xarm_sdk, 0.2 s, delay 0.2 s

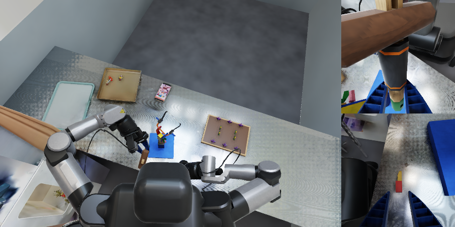R 198 -68 32, 8 61 -79, 99 -12 0, 29. L 279 82 195, -50 -48 -72, -39 87 -31, 24. Camera 30 -36 1193, 43 -1 -90, 1 -100 2
right.set_servo_cartesian([197.6, -67.9, 32.2, 179.7, -37.6, 83.2])
right.set_gripper_position(243)
left.set_servo_cartesian([279.5, 81.6, 194.9, -157.0, -38.3, -170.6])
left.set_gripper_position(198)

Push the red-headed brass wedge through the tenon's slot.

right.set_servo_cartesian([198.6, -60.3, 22.1, 179.8, -37.6, 83.1])
right.set_gripper_position(233)
left.set_servo_cartesian([279.6, 81.6, 195.0, -157.1, -38.2, -170.5])
left.set_gripper_position(0)
